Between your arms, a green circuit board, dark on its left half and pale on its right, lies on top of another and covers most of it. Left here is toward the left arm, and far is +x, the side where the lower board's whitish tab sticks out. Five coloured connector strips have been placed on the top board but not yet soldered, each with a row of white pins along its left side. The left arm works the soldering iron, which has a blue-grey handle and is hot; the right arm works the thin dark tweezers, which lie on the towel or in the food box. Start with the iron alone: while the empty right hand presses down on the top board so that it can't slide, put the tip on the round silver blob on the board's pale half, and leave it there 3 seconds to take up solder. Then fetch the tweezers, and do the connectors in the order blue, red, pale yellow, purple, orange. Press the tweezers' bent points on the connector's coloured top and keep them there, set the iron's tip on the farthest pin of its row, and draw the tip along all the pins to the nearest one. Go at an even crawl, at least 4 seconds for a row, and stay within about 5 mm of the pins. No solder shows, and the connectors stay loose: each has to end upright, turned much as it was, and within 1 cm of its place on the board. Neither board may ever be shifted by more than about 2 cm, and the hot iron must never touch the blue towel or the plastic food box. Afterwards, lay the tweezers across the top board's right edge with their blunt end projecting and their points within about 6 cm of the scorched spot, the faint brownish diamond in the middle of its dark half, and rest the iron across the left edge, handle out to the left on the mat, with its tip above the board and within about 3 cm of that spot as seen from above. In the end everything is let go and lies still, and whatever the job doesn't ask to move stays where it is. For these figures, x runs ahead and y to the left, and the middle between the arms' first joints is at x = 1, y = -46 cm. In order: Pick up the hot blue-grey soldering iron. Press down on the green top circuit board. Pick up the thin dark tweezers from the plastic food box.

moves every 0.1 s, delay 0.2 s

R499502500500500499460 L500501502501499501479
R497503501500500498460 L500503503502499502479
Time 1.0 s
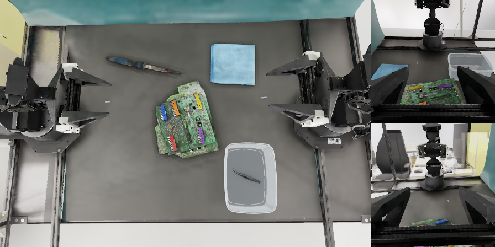C579 R539618289401488499498501600063 L452627287600503502502498400063

R489513502502501491460 L498511512507496506488
R482521504505502484470 L497517520511493510500
R471532507507502474483 L494530534517491519500
R463538508508501468500 L492540543520489526500
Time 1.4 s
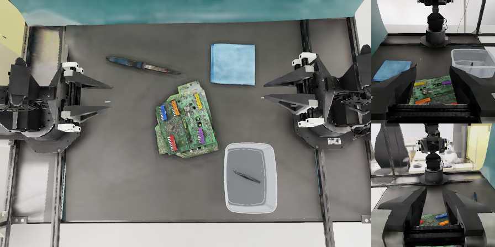C579 R536623290400499499499499600001 L452630290599509507506504400043

R456547510508499462500 L491540545517490529500
R470529507506498475500 L494528534510496523500
R469531507503497474500 L494531538507498526500
R461537508501494470500 L492539545500501529500
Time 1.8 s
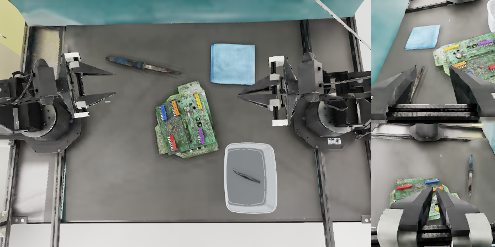C579 R524640293408540501496487599000 L448646305589539523511531406043

R454548510500491464500 L490546553494501532500
R456544509496490469500 L490544554485505524500
R459539508495490474500 L491545552480509518500
R469525505495492483500 L492541550477509505500
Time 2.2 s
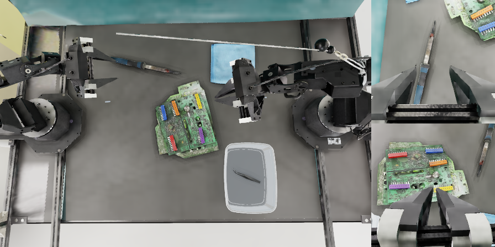C579 R511658295433574494481490598000 L443664322567571519493531405043

R477515504495493489500 L495537547477510495500
R485502502497496496500 L498527539482507488500
R490494502 L499519531487504486500
R493489501 L502508519493502489500
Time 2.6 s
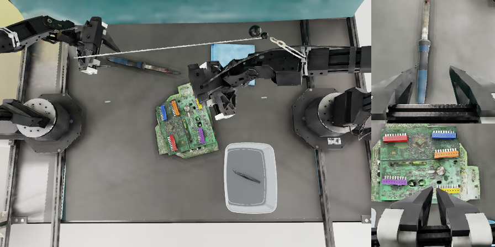C579 R503668296449585485472500596000 L439679337564577494481507402043

R495488500500500503500 L504500511496501492500
R495488500500500503500 L505495506499501495500
R495488500500500503500 L505494504501501497500
R496490500 L504493503502501497500
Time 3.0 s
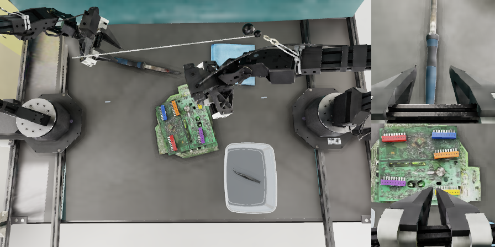C579 R502669297450585484471501596000 L438685343571569484479498402043

R498492500 L504493503502501497500
R499493500 L504492502
R500496500 L503492502
R500497500 L503493502
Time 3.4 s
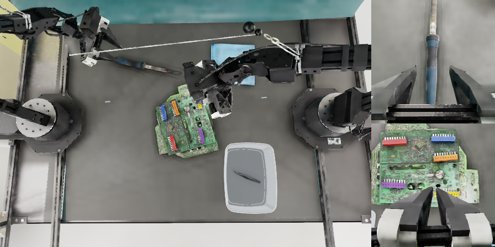C579 R501667297449584484471501596000 L438685343571568483478499402043

L502495501
L501496501
L501497501
L501498500
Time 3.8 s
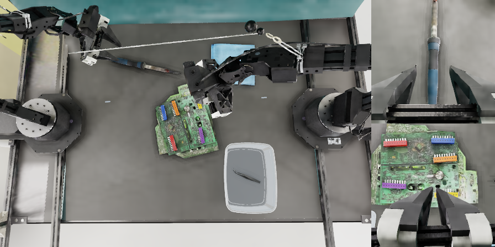C579 R501666297448584484471500596000 L439684343572567484478500402043

hold
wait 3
L501503499
L502505499
L507515497
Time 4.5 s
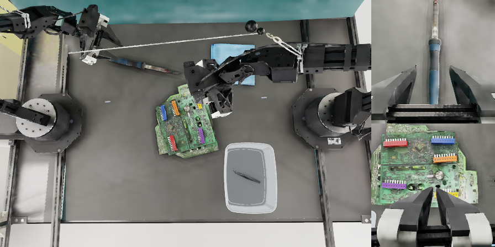C579 R501666297448584484471500596000 L439683343572567484478501402043

L511525494499501501500
L514533489498502501500
L515537487497502501500
L512534487496502502500
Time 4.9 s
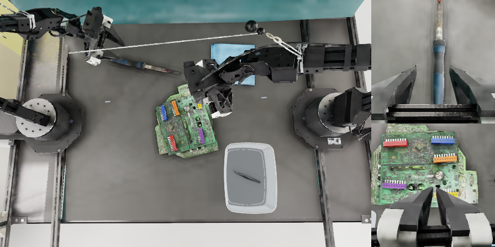C579 R501666297448584484471500596000 L442688344573567486478503403043

L508529488496501502500
L504521491497501501500
L501516493
L499511493
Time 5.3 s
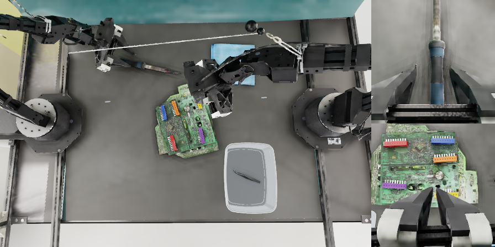C579 R501666297448584484471500596000 L446696342572567484476502403043

L499509493
L498507493
L498506493
L498506492
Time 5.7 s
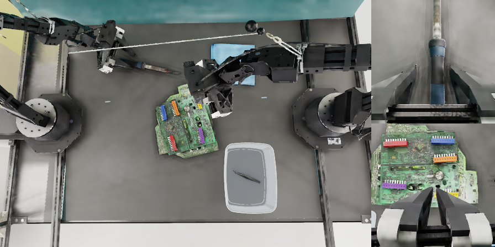C579 R501666297448584484471500596000 L446698342573567484476502403043

L498506493
L498505493
L500503495
L500502497
L500501498
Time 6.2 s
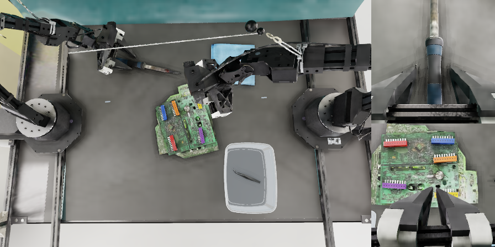C579 R501666297448584484471500596000 L446700341572567482476500403043

hold
hold
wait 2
L500500500500500500460
L500501500500500500460
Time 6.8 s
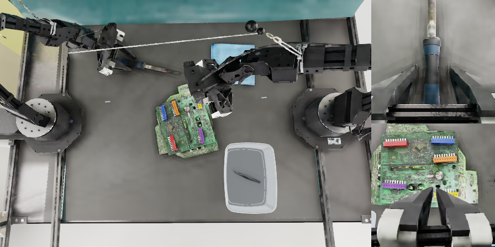C579 R501666297448584484471500596000 L446700341572567482476500403043

L500501500500500501472
L500500501500499500482
L500500501501500500482
L500500501501500500482
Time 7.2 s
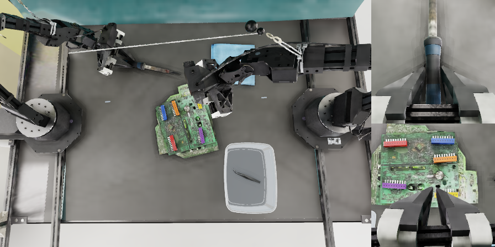C579 R501666297448584484471500596000 L446700341572567482476500403019

L501489505504500499490
L503480507507500497490
R500501500 L503468501507498497490
R500504499500501500500 L502461492506496499490
R502515495500505499500 L507466477507490501490
R505526492500509498500 L511473468510484502490
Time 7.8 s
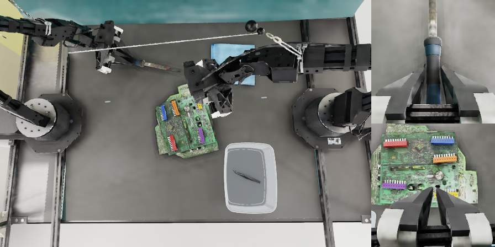C579 R501666297447584485471500596000 L446692341573567488478506403019

R507538486500511497500 L515476455510481502490
R508545483500512496500 L517474446509479501490
R509548483501512495500 L517474442505480500490
R509547484501511495500 L516474441502482499490
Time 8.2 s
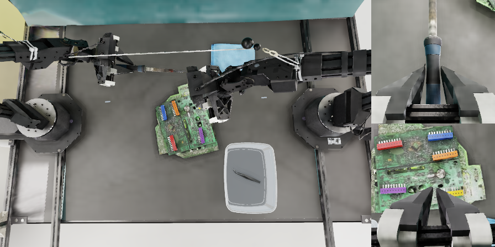C579 R502675294447584492487501599000 L452683325571570511498517402019

R508538487502507496500 L516475450498482500490
R507524493502503497500 L510482462495486502490
R507519495502501498500 L513478455490483504490
R509518497 L517471443484473510490
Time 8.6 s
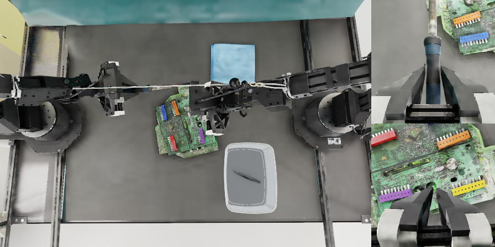C579 R504686290448586499499501600000 L457677305566571523515517403019

R511519496 L521467428481469516490
R511517497 L518472433480469520490
R512518498 L514477445482470520490
R510515497 L511490464487478515490
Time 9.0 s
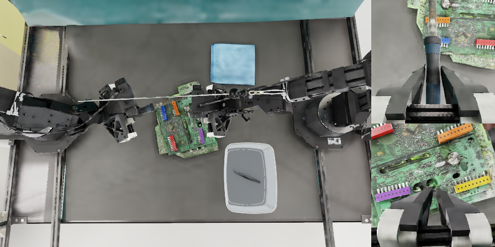C579 R506689290448585500500500600000 L462669284544586526546503411018

R509513497 L509502476491486510490
R506510497 L508507489496493504490
R505508497 L508505496498496500490
R505508497 L508500499
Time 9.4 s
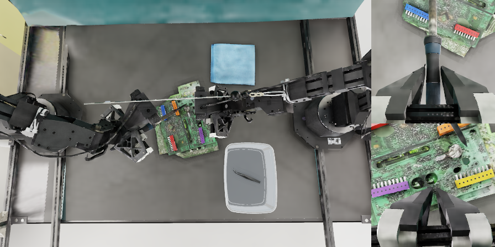C579 R507691290448585500500500600000 L463670274523595521563502423018

R505508497 L508496499500499497490
R505508497 L506495500
R504506498 L506495500
R504506498 L506495500
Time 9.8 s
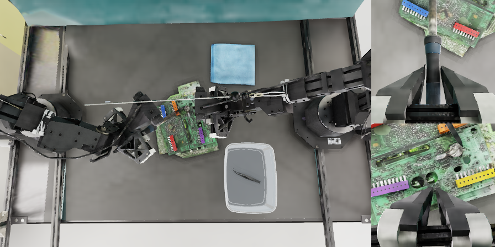C579 R507692290448586500500500600000 L463671274523595521564501423018

R505506498 L506495501
R504506498 L506495501
R503505498 L504496500
R504505498 L503498500
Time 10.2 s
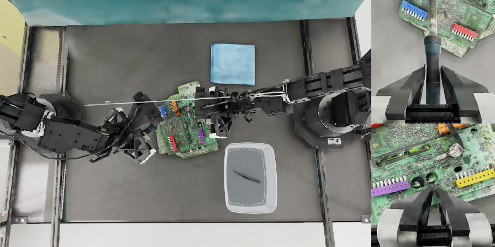C579 R507692290448585500500500600000 L464670274524595521564501423018

R504505498
R503505498
R504504498
R504505499
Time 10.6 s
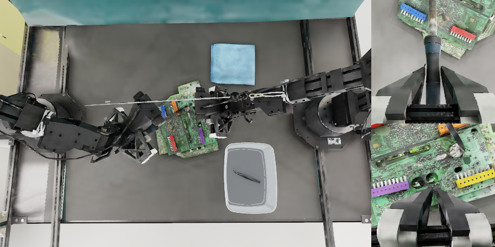C579 R507692290448585500500500600000 L465670274525595521564500424018

R504505498
R504504499
R504505499
R504505499
R504505499
R504505499 L500501500
R504504499 L502501498
R504505498 L502503497
R504505499 L501504497
R504505499 L499505496
R504505499 L497508495
R504504499 L495511496
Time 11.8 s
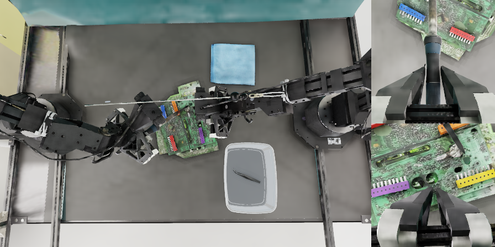C579 R507692290448585500500500600000 L466671273525594521565500424018

R504505499 L492513496
R504504499 L491515497
R504504499 L491513497
R504505499 L492512498
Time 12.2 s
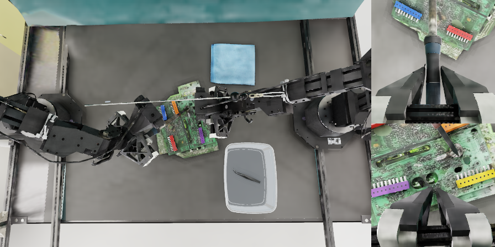C579 R507692290448585500500500600000 L465673272526594521565499424018

R504504499 L494509499
R504505499 L494507500
R504504499 L495505501
R504505499 L494505501
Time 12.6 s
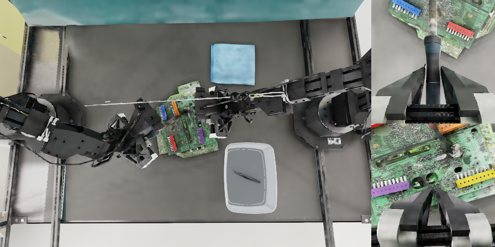C579 R507692290448585500500500600000 L465675271526594521565499424018

R504505499 L495504501
R504505499 L494505500
R504505499 L495504500
R504505499 L496503501
R504504499 L498501500
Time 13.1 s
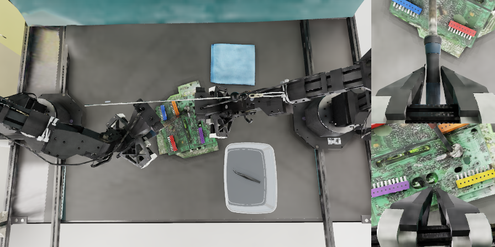C579 R507692290448585500500500600000 L464676271526594521564500423018

R504504499
R505506499
R504505499
R504505499
R504504499
R505506499
R504505499
R504505499
R504505499
R504505499
R504505499
R504505499
R504505499
R504505499
R504505498
R504505499
R504505499
R504505499
R504505498
R504505499
R504505499
R504505499
R504505499
R504505499
R505505499
R504505499
R504504499
R504505499
R504505499
R504505499
R504505499
R504505499
R504505498 L501496500500500499490
R504505499 L501493500499500498490
R503504499 L499484497498500496490
R502502499 L496477495498500494490
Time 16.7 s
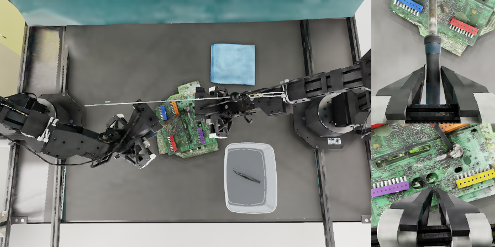C579 R507692290448585500500500600000 L463676271525594521564500424018

R499498499 L487481492499501491490
R496494499 L481489490501501490490
R493483499500500501500 L479502494503504482490
R490472499500500506500 L481512500503507475490
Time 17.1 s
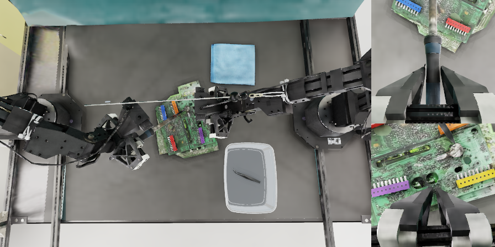C579 R507692290450586500500500600000 L460669269535592520564492424018

R493462497499501507526 L483516506494510470490
R498458495498502506526 L486515510488511469490
R499468496498501504518 L490511507490510480490
R505473486495504502500 L488508507484507487490
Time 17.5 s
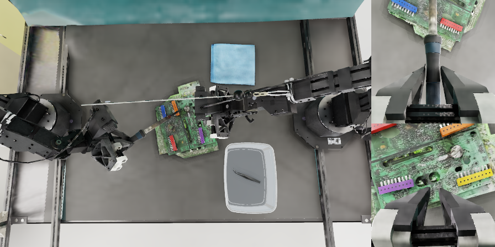C579 R508685289449586500501501600023 L454672269566574511552465422018

R512476476492507499500 L488504507478505489490
R509480479494504500500 L490504507481502493490
R519481469493506497500 L489503506482502499490
R515486479494506497500 L492503503490503502490
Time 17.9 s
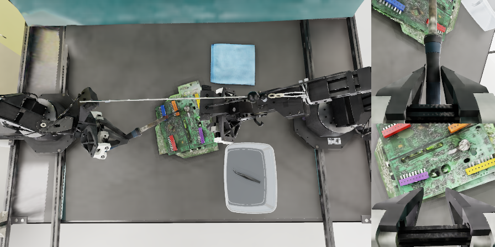C579 R511680283450586497506507600025 L451672271578562493542441431018

R508488486497502499500 L496503504496501502490
R501493499 L498505501
R499493503 L499505501
R498492503 L500506502
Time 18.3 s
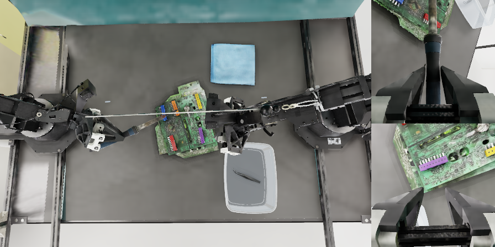C579 R516678276454588494511512599025 L448671272579560484538432438018

R497492503 L501504502
R498494503 L500505501
R498496502 L500503501
R498498501 L500502501
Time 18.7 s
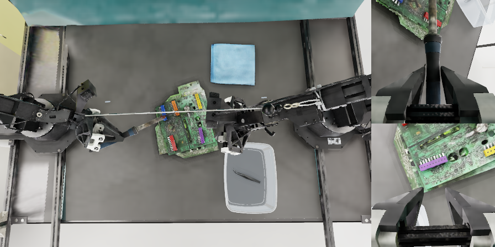C579 R516676276453588494511512599025 L448672272578561484539433437018

hold
hold
hold
hold
